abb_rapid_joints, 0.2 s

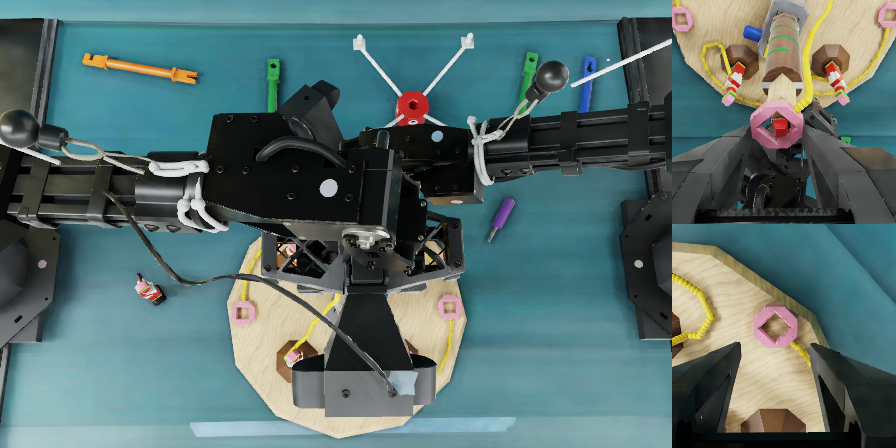R joints -7 23 4 -6 54 40, 77 -7 53, 11 12 -99, 71 -70 0, 41. L joints -7 27 -42 0 105 81, -52 -12 257, 1 1 -100, -1 100 1, 29. Camera -160 12 775, 28 -1 -96, 0 -100 1
T_ROB_R: MoveAbsJ [-7.0,23.4,4.4,-5.5,54.3,40.0], vmax, fine, tool0;
T_ROB_R: g_MoveTo 40.6;
T_ROB_L: MoveAbsJ [-6.6,27.4,-42.1,0.1,105.1,81.4], vmax, fine, tool0;
T_ROB_L: g_MoveTo 29.0;

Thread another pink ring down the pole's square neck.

T_ROB_R: g_MoveTo 41.4;
T_ROB_L: MoveAbsJ [-6.5,25.5,-38.6,0.2,103.0,81.3], vmax, fine, tool0;
T_ROB_L: g_MoveTo 19.0;
